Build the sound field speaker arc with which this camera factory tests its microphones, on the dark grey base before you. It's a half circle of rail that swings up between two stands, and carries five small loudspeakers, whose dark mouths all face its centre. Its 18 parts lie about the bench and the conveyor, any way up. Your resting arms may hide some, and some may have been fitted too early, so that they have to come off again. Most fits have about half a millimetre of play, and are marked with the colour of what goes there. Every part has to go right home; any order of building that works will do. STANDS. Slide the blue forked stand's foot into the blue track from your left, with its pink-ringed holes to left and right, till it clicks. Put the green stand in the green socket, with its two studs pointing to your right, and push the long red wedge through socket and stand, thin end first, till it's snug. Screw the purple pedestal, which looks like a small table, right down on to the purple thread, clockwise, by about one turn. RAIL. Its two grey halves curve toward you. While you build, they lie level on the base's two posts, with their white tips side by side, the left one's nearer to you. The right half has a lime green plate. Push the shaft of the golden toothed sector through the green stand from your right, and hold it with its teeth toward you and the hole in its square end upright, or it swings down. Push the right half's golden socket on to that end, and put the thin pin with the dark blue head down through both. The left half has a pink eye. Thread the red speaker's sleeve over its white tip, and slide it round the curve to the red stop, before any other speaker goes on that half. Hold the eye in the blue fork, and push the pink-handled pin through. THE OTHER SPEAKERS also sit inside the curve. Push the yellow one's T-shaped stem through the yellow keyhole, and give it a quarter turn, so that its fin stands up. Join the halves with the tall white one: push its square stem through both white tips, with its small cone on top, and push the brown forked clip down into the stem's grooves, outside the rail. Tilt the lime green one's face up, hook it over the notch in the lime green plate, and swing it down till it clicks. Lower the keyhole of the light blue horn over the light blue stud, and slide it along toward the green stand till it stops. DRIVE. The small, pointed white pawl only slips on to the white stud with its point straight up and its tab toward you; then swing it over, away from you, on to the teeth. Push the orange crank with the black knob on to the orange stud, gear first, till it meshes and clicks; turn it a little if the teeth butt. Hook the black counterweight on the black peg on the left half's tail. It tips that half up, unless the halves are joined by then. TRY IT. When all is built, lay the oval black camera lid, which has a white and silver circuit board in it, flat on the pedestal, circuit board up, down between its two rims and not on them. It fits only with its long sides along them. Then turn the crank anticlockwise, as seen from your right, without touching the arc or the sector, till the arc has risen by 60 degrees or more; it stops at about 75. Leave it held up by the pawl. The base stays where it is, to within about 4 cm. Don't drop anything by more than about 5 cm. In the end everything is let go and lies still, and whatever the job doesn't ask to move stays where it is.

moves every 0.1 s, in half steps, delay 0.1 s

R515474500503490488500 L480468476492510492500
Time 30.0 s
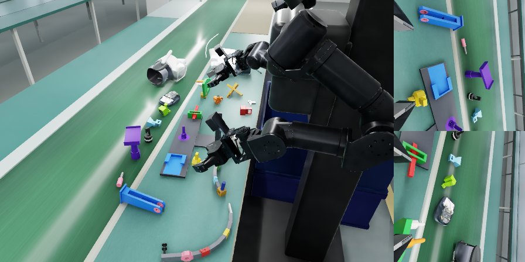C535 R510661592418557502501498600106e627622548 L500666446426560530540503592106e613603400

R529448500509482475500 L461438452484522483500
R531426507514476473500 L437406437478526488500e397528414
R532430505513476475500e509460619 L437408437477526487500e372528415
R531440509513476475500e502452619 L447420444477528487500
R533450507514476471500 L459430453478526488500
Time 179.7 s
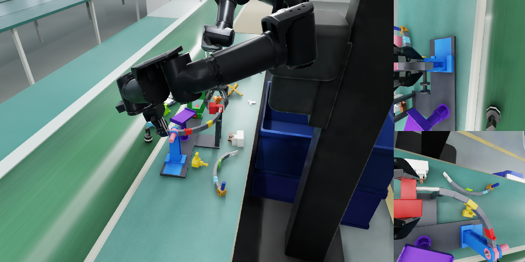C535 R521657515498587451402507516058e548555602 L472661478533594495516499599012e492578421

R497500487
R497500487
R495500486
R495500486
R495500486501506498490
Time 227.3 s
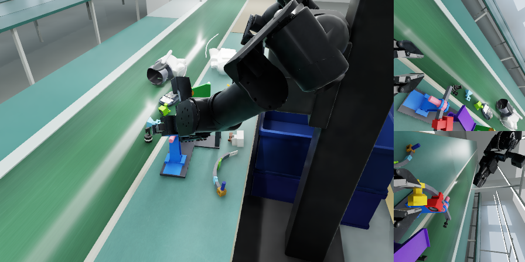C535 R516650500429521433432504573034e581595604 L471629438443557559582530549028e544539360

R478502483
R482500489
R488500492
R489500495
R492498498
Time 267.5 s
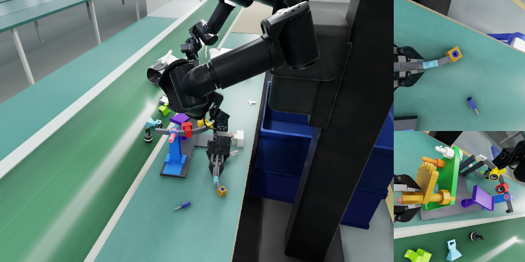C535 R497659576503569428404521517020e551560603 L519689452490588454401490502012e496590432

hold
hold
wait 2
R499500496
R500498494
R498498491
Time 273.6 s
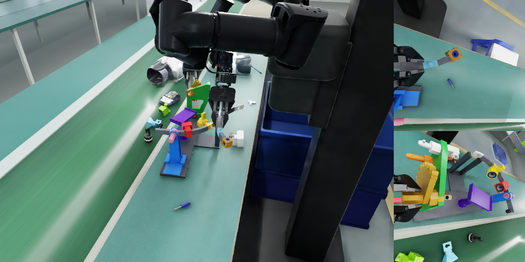C535 R496659570503572430404521518020e549556602 L520632451492588454400492501012e489546425

L493386504
L493386502
L493388502
L493432502
L495478503
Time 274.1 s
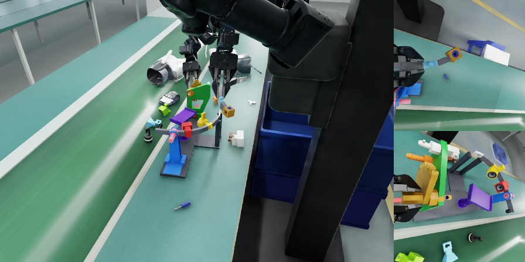C535 R496659570503572430404521518020e549556602 L519605451491588454400491502012e496524422

L500498500
hold
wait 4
L502500507501492490490
L502500515501484482490
L497502524502474471490
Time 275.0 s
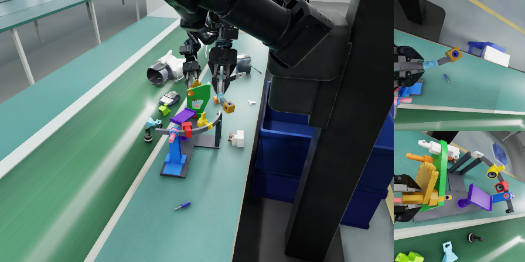C535 R496659570503572430404521518020e549556602 L519603452496589454400494498012e497522421

L497502526501468465490
L496504530502460461490
L497504534502458457490
L496504536502458455490
L496506536500458454490e480574490
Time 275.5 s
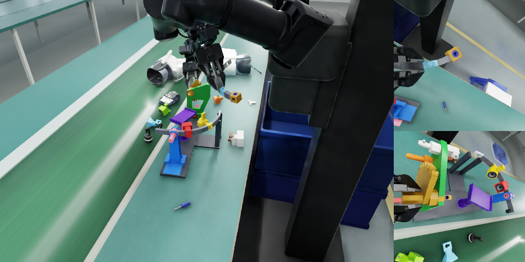C535 R496659570503572430404521518020e549556602 L519602460540584462410528468012e493532420

L496506536500456454490e483586479
L500510531498456454490
L499506533498456454490
L497506532498458456490
L495508532498456456490
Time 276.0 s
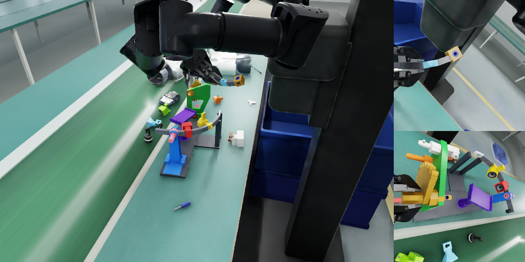C535 R496659570503572430404521518020e549556602 L519602470580558486447559440012e490549416

L497506534498456456490
L497504534495456457490
L497504534495456457490e518576449
L497504534495454459490e527580439
L501500535496452455490
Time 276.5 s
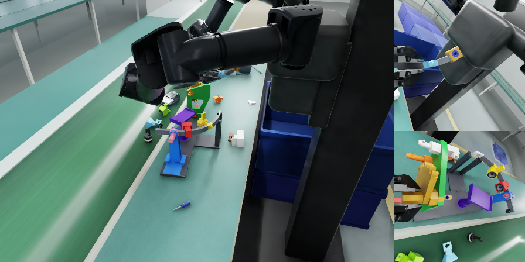C535 R496659570503572430404521518020e549556602 L518601480595524521499568426012e492563409

L498500537495454457490
L497502534492456461490
L497502534490454460490e536536444
L497500534488454459490e541532441
L499500535488454459490
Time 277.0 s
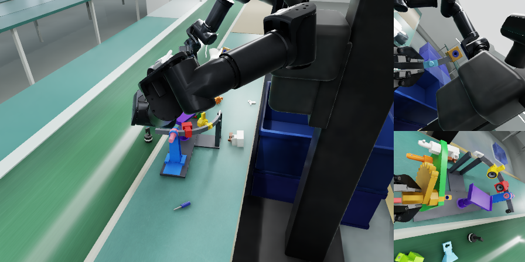C535 R496659570503572430404521518020e549556602 L516601490580494560553553434012e499573396

L499500535487456463490
L499500535485456465490
L499500535483456464490
L501500534479456463490
L503500534477456464490
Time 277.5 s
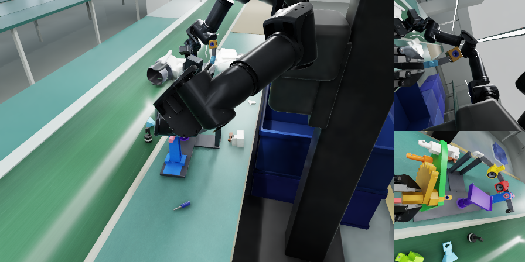C535 R496659570503572430404521518020e549556602 L514601500543483589589521461012e508574384

L503496536476458466490e536492460
L500494537476458468490e529494471
L502492538474458468490
L504494538471462469490
L505490541468464473490
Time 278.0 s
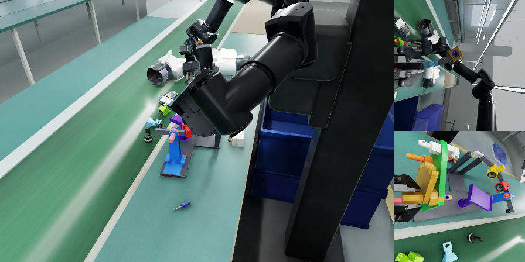C535 R496659570503572430404521518020e549556602 L511603510499501600599486501012e513571377

L504490545468466473490
L510486548468470474490
L508490548463472475490
L508486546464478480490
L506484545467484485490e440480598
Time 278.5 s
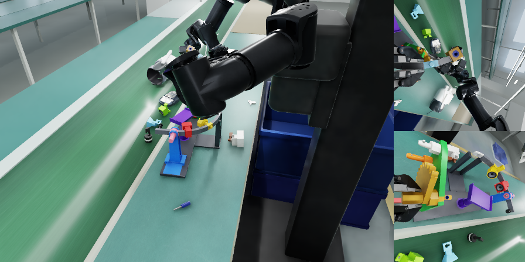C535 R496659570503572430404521518020e549556602 L510605519472539588585468541012e502567390

L502486544466486487490e448478600
L498486543467486485490
L496486545465486484490
L495488546463488486490
L493490554457490484490
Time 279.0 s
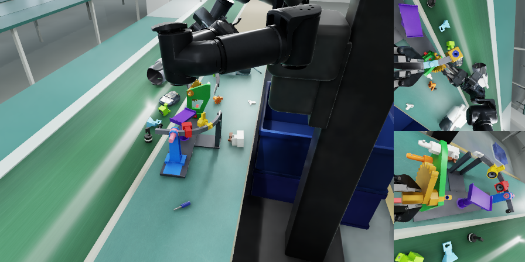C535 R496659570503572430404521518020e549556602 L510605527470571563572473564012e490560415

L492492558453492481490
L491522554459494484490
L492558545466494487490
L497608524478496490490
L499636512491500495490
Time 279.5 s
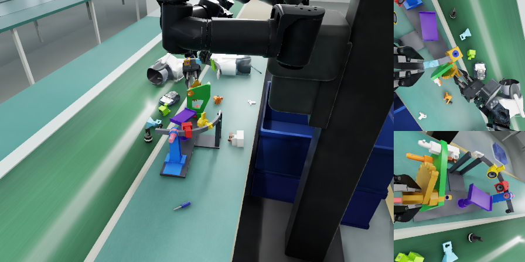C535 R496659570503572430404521518020e549556602 L509613538479592532564488576012e489553441

L504646499495500496490
L507640498
L509618498e513588506
L509602496e516586500
L511574499
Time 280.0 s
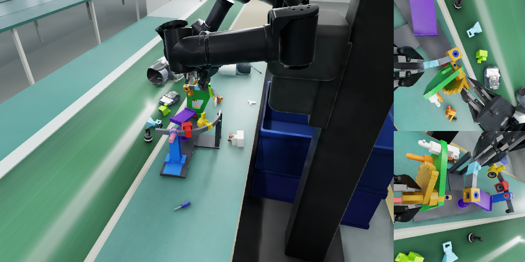C535 R496659570503572430404521518020e549556602 L508644539479593530564490576012e491569445

L506556500
L506528502
L504510501
L503500503
L503500505e502510499
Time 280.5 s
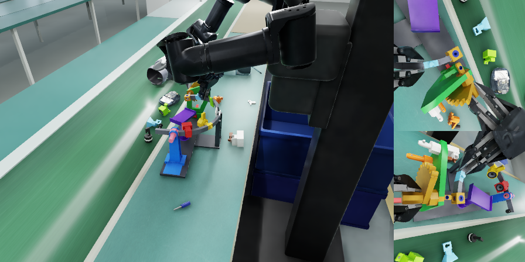C535 R496659570503572430404521518020e549556602 L508653538481594529563490577012e492576445

L503500505
hold
hold
hold
L501500498502502501490
L502500494504502499490
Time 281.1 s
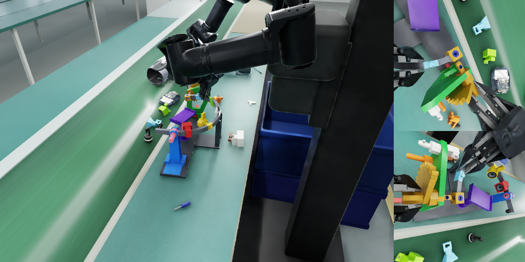C535 R496659570503572430404521518020e549556602 L509653539481594529564489576012e493577445

L502500499
L503502505
L502500507e506516502
L502500507e506518500
L503502505
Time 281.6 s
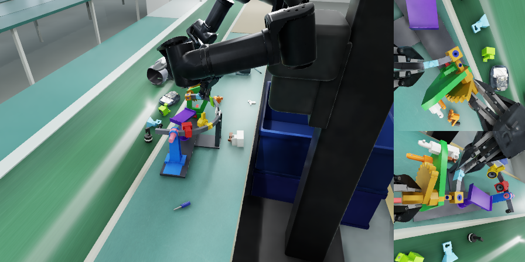C535 R496659570503571430404521518020e549556602 L509653540481593531564488576012e493579445

L500500506
L504500509
L504498509
L503498511
L504498509e508518502
